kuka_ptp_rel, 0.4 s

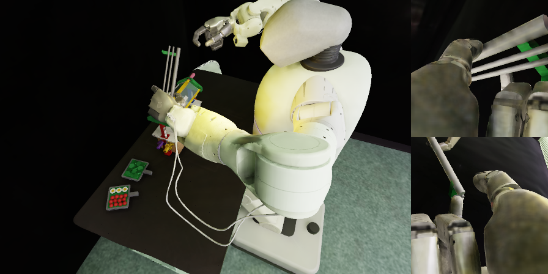R joints 140 -61 -28 128 -4 -26 -20, 413 -18 493, 13 97 -21, -93 19 30, 26, tips -31 -79 199, -28 -109 198, -15 -76 100, 4 -80 92, 22 -87 79. L joints 159 -62 -74 119 -34 -24 5, 477 162 383, 28 -83 -48, 96 23 16, 38, tips -36 82 196, -35 130 196, -12 79 98, 5 80 91, 24 86 80. Camera 148 690 863, 22 -61 -76, -94 -34 0

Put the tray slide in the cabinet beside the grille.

R: PTP_REL {A1 -3.48, A2 15.73, A3 0.91, A4 -9.69, A5 2.25, A6 -3.61, A7 -3.89}
R: GRIP(28.1)
L: GRIP(25.4)
